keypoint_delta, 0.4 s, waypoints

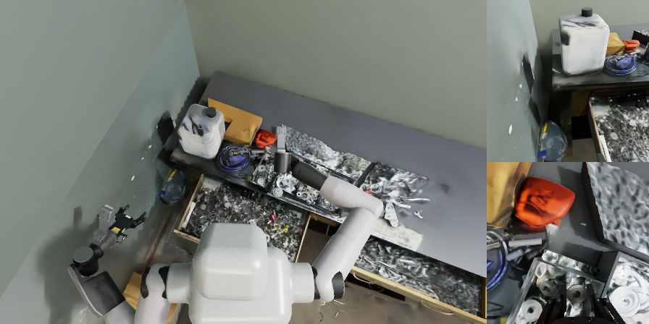R 150 1203 539, 4 91 41, 100 0 -9, 25. L -437 1134 286, 31 56 77, 92 3 -39, 70. Camera 1293, 0 91 40, 100 0 0

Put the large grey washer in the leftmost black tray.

R499509500506500500497500500
